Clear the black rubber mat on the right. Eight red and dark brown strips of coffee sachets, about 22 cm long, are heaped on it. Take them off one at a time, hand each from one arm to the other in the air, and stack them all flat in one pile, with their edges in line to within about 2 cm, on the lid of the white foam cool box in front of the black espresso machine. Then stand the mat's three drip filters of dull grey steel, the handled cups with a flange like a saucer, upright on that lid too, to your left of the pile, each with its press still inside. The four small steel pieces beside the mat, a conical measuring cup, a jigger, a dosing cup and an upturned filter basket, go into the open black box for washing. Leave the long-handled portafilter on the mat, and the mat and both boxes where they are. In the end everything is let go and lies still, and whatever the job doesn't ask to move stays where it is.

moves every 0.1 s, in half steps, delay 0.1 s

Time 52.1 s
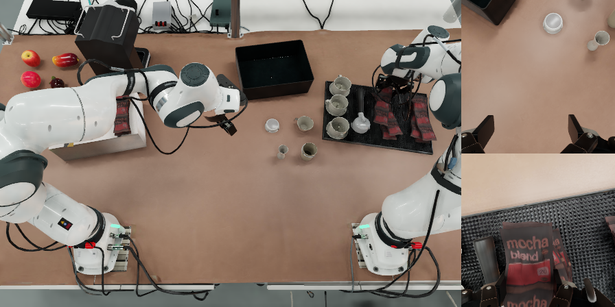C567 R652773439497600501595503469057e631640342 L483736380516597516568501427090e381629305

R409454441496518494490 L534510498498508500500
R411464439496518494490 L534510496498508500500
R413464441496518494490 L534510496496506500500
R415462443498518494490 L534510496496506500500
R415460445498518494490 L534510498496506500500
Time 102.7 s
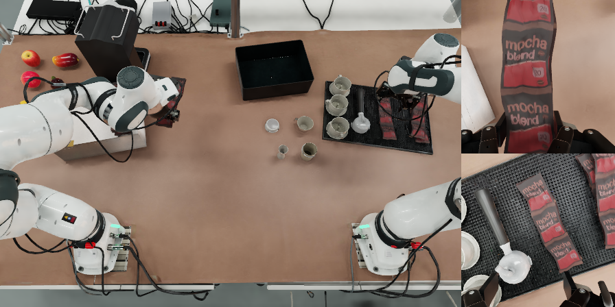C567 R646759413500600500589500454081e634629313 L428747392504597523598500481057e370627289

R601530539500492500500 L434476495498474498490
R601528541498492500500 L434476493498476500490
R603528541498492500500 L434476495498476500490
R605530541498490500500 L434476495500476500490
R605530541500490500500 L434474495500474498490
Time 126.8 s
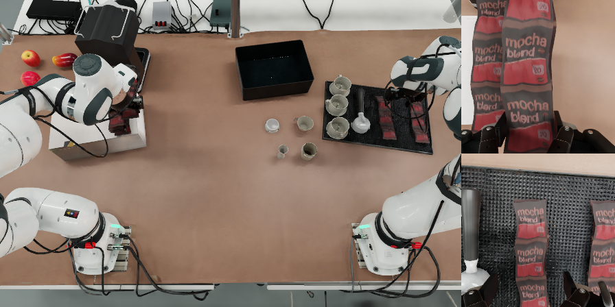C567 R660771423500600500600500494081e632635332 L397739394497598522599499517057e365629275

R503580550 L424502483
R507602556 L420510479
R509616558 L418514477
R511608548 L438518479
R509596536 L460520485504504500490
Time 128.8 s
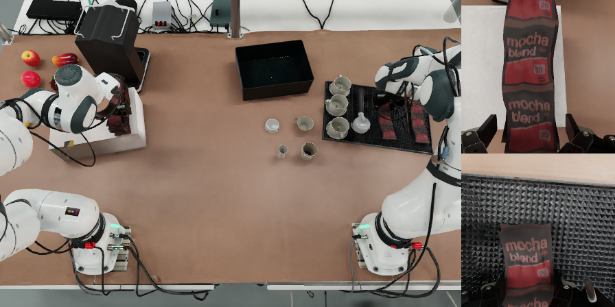C567 R659794433500600500600500495057e631647352 L381747392496598521599500517084e364629273

L504496502
R500498500 L506476498
L510454496500498496500
R506474498 L512432496
R512452496 L514414494500500498500
R512424496 L532414492498506496500
R508398490 L552422489498510496500
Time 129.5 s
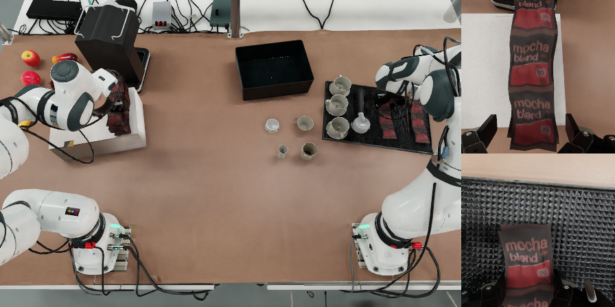C567 R660793434500600501600500495057e632647351 L381740392496597523599500517084e364631269

R500378482498502498490 L576446485496516496500
R492368474 L590468483496520496500
R470376466496506498490 L598484483494522496500
R449390457494512498490 L598492483492522496500
R429416451494516496490 L598494487492522494500
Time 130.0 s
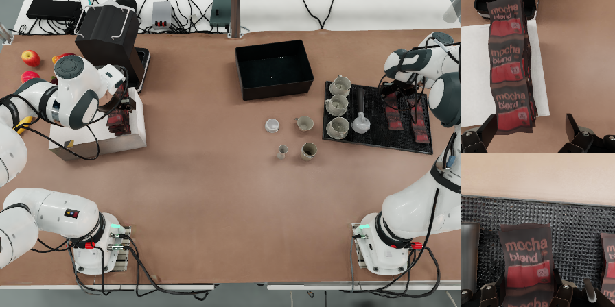C567 R659777436498600502600502494057e632641343 L391733390497597525600501506084e362632265

R417438445494520496490 L600496489492522494500
R411454441494522494490 L600498491492522496500
R409462439494522496490 L604500495492522496500
R411462441496522496490 L606502497492522496500
R413462441496522496490 L608504500490522496500
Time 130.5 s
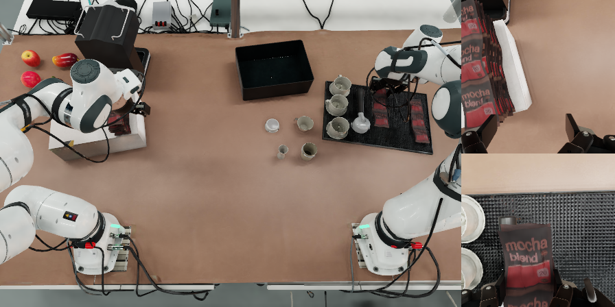C567 R643769434498600501599502483057e628636336 L405732387500597525600502492084e361632266

R413458443496522496490 L608506500490522494500
R413458443496522496490 L610506502492522494500
R415458443498522494490 L610508502492522494500
R417458443498522494490 L610506500492522496500
R417458443498522494490 L610506498492522496500
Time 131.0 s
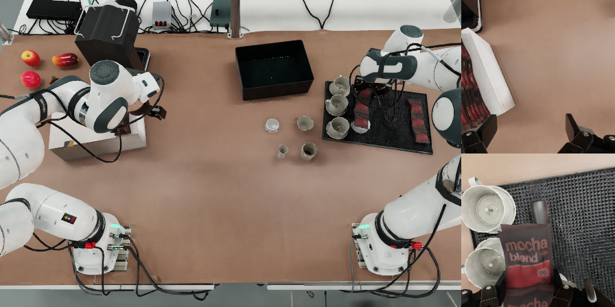C567 R625767430498600501596502471057e626634331 L419733386504597524598502478084e362630272

R417458445498522496490 L612506498492522496500
R419460445496522494490 L612506496492524496500
R421460445496522494490 L612508496490524494500
R423460447498522494490 L612508496490522494500
R425460449498520494490 L612508496490522496500
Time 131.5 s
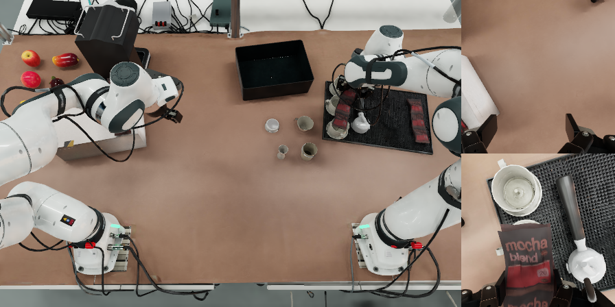C567 R607763426497600500592502460057e623633327 L434733385507597524593502464084e365628278

R427460449498520494490 L612508496492522496500
R429460449498522492490 L614508494492522496500
R429460451498522492490 L612508494492522496500
R429460455500522492490 L612510494492522498500
R429458459500522492490 L610510494492522498504
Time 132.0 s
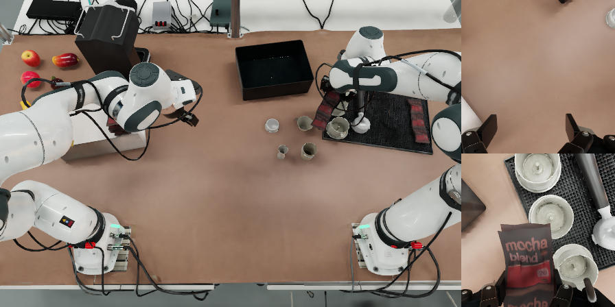C567 R589760422497600500586503450057e621632324 L449734383510597522588502452084e368627286

R429458461500522492490 L610510496492524498500
R429458461500522492490 L610510498492524498500
R431458463500522490490 L608510498494524498500
R430460465500522490490 L608512498494522500500
R432460467500524490490 L608512496494522500500
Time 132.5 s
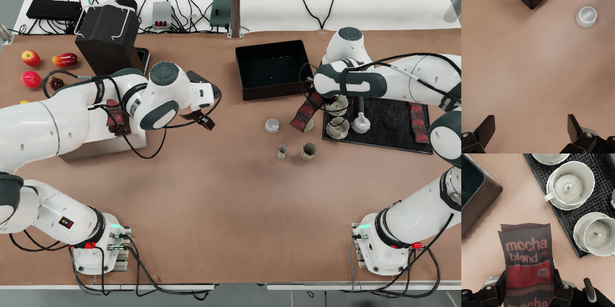C567 R571757417496600500580503440057e618632323 L464734382514597519580500440088e373627294

R432464471500524490490 L608512498496522502500
R432466473500524490490 L608512498496524502500
R430470475500522490490 L606512497496524502500
R428474479500522490490 L606514495494524502500
R426478481500522488490 L604516495494522502500
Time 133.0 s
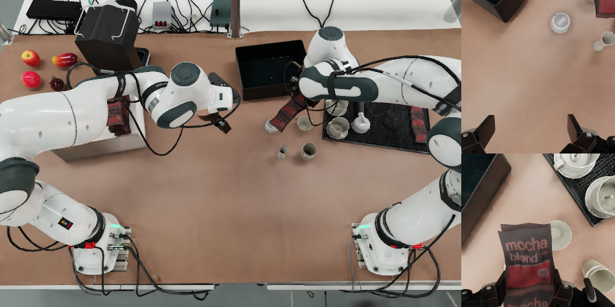C567 R554752412495600499572503430057e615632322 L479734380517597517570500429088e379628302

R426480483500522488490 L604518497494522502500
R426482481500522488490 L600530501494518504500
R430482479500520488490 L594540507494516504500
R456486485502514488490 L572538507494510504500
R466488484502512488490 L560544511494506504500
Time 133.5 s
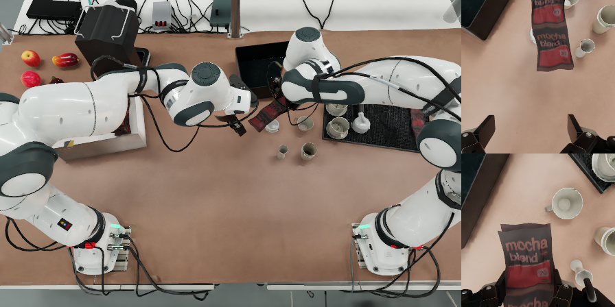C567 R537749408495600498564502423057e610634324 L493736380519597515561500421088e385631311

R474488484504510488490 L552544513496502504500
R476488482504510488490 L548540515
R482488482504508490490 L546536511
R486488484504506490490 L542534511
R494490486504506490490 L540532509
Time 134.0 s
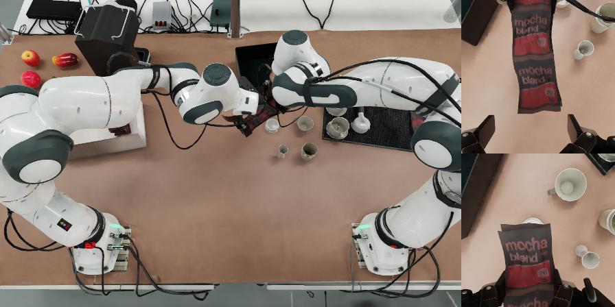C567 R529749404495600498561501421057e608635325 L498742382518597513558500418088e390634318

R496490488504506488490 L536528509
R498490488504506488490 L534528508498494500500
R498490488504506488490 L534526508498494500500
R498490490504504490490 L532528508498494502500
R500490492504504490490 L532526506498494502500
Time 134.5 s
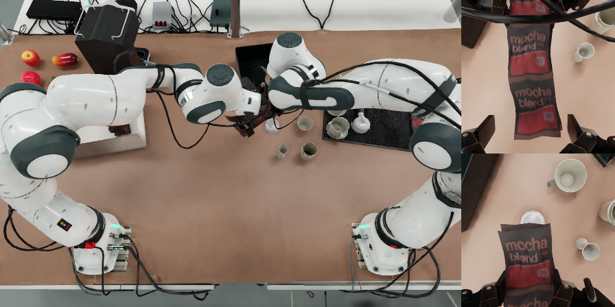C567 R526749401496600498561501421057e607635324 L500744383519597513557499418088e392635321

R506490494504504490490 L530524504498494502500
R510490496504506488490 L528520504498494502500
R514492498504506488490 L526518502498494502500
R514492500504506488490 L524516502498492502500
R514492500504504490490 L522516502498494502500
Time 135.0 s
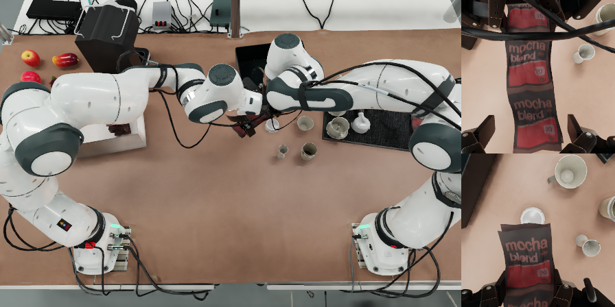C567 R524749400496600498561501421057e606635324 L501746384519597512557499418088e393636322

R514490500504504490490 L522516500498494502500
R512490500504504492490 L520516500498494502500
R510492500502504494490 L514512500
R508494500 L506506500
R508496500
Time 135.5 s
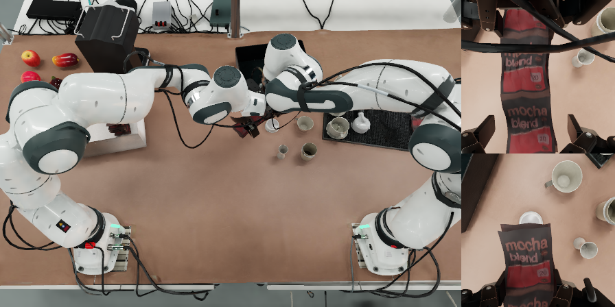C567 R525748400500600499560499420057e606635324 L504748384518598512559499419088e395638324

R506498502 L494494502
R506498500 L492492500
R504498498 L492494498
L492496496
R502498496 L492496496
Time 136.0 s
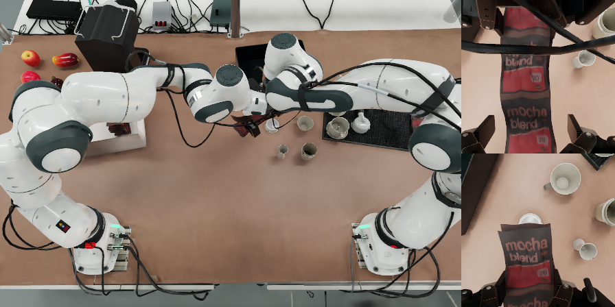C567 R526748401500600499559499419057e606635324 L505748385518598512560499420088e396638325

R502498496 L492496496
L492496496
L492496496
L492496496
L494498496
L494500496
L496502498
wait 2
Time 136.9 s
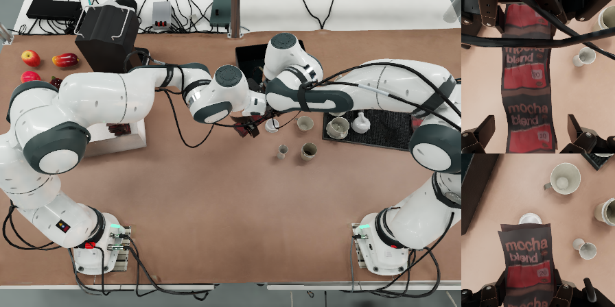C567 R526747401500600499559499420057e606635324 L504747384517598512559499420088e395638324

hold
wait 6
L504500500
L506504496500498498500
L510506494500496498500
L508508494
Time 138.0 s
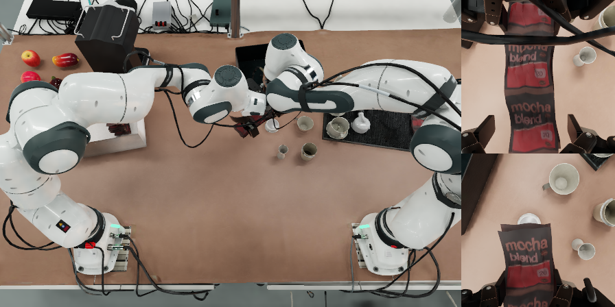C567 R526748400501600499559499420057e606635324 L504747384517598512560499420088e395638324

L506508494
L504508498
L504506498
L504506500502500500460
L504506500502500500460
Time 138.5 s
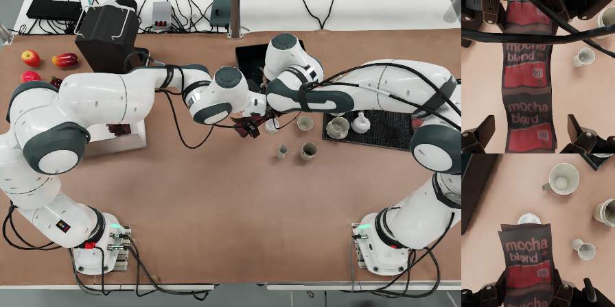C567 R526748400501600499559499420057e606635324 L504748383518598512561499421087e395638324

L504506498500500500460
L504506498500500500460
L504504498500500500460
L504504498500500500460
R498500502500500500519 L504504498500500500460
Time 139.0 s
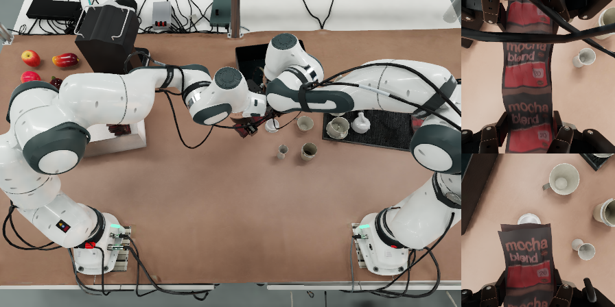C567 R526748400501600499560499420057e606635324 L504748384518598513561499421057e395638324

R498500502500500500519 L504504498
R498500502500500500519 L504504498
R498500502500500500514 L504504500
R512488512 L492498498
R526474522 L480494496
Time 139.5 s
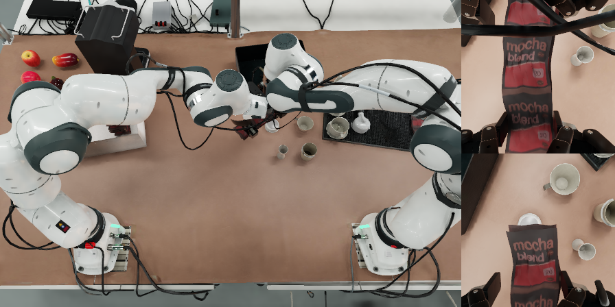C567 R526747401500600499560499420076e607635324 L504749382517598512561499420057e396638324

R550464531 L466492486
R570458535500498500500 L452490475
R586468525498494498500 L438484467
R596484513496490498500 L428478467500496500490
R600502499496488498500 L420472471500492500490
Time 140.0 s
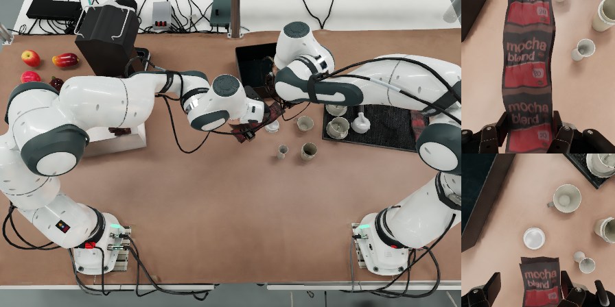C567 R535742408500600502561502421076e610633322 L501752380517598512560500420057e394637322

R602516489494486498500 L416470475500488498490
R600522485496486500500 L416470483500486498490
R596522487496486502500 L416472489500484498490
R594522489498486504500 L416472495500480498490
R594520489498486504500 L418472501500478498490
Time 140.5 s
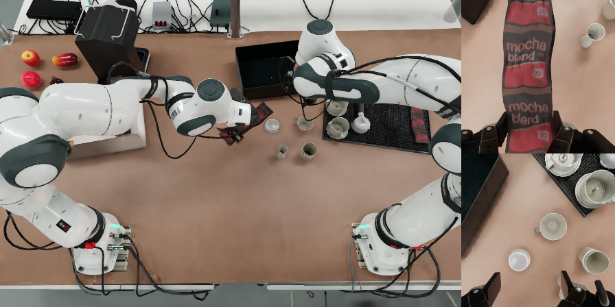C567 R553744410502600500567499426076e616631319 L490750377516598514565500424057e388632315

R594520491498486504500 L420472505500478498490
R592518489498486504500 L422472507498478496490
R590518491498486504500 L422472507498476496490
R590518491500486504500 L422472507500476496490
R590518491500486504500 L422472507500476498490
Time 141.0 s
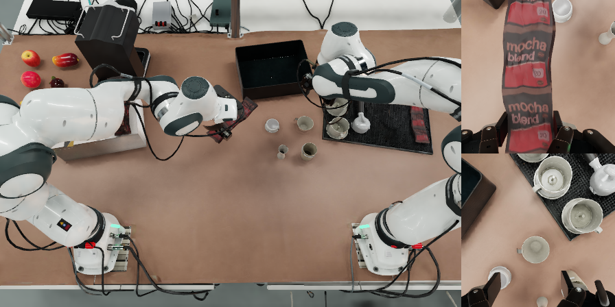C567 R571747411502600500574499433076e621629315 L479748379514598515574500432057e383630309

R590518491500486504500 L424472505500476498490
R590518491500486504500 L424472505500478496490
R590518493500486502500 L424472505500478496490
R590518493500486502500 L422472505500476498490
R590518495500486502500 L422472505500476498490
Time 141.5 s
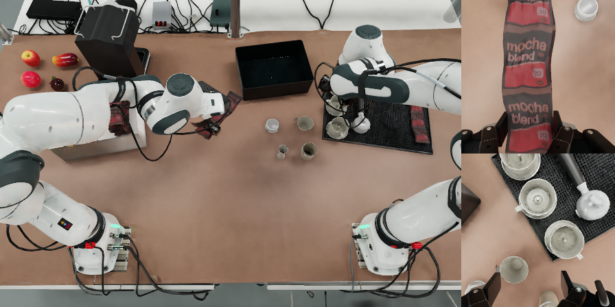C567 R588751412501600500580499440076e625629313 L468747382512598518582500442057e378628303

R592516495500484502500 L424472503500476498490
R592516497500484502500 L424474503498476498490
R592516497500484502504 L422474501498476498490
R592516497502486502505 L420474501498476498490
R592516497502486500505 L420474501498478498490
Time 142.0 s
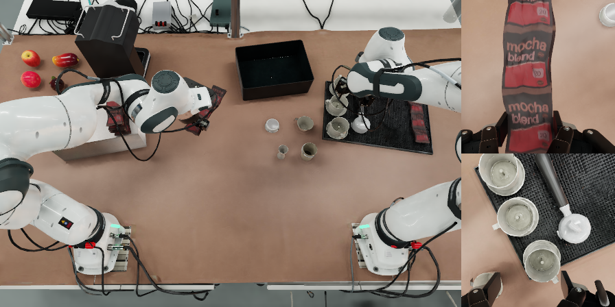C567 R606754413500600499585499447078e628628312 L457745385510597520588500453057e374627298

R592516497502484500500 L420472499498478500490
R592516497500484500500 L420472499498476500490
R592516497500484500500 L422472497498476500490
R592518499500484500500 L422472497498476498490
R592520501502484498500 L422474497498476498490
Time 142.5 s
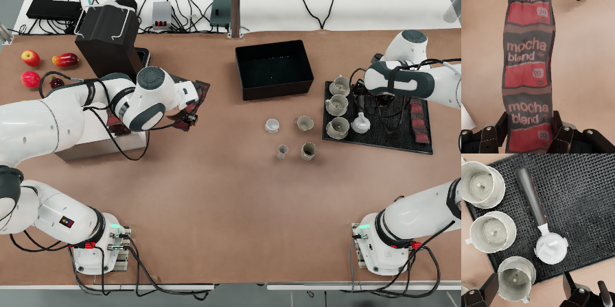C567 R623757414500600499589500455080e631628313 L446743387508597521594500465057e371627293

R592524503500484498500 L420474497498476498490
R594526503500484498500 L420474497498476500490
R596530505500484498500 L422474495498476500490
R596532509498484498500 L424474495498476500490
R596536509498486498500 L424474497498478498490
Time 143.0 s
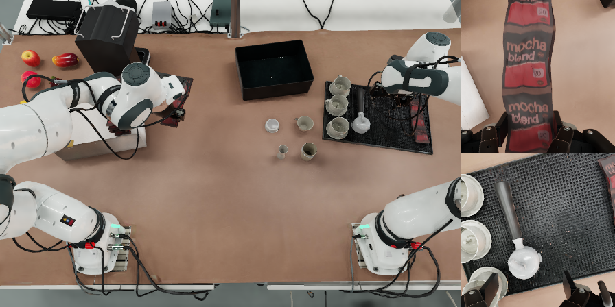C567 R640758414499600501593501464080e633629313 L434741390505597522597500477057e368627288

R594536513498486498500 L424474497498478498490
R594534517498486498500 L422476497498478498490
R594534521498486500500 L424476495498476500490
R594534523498486500500 L426476495498476500490
R596534523498486500500 L426474495498476500490
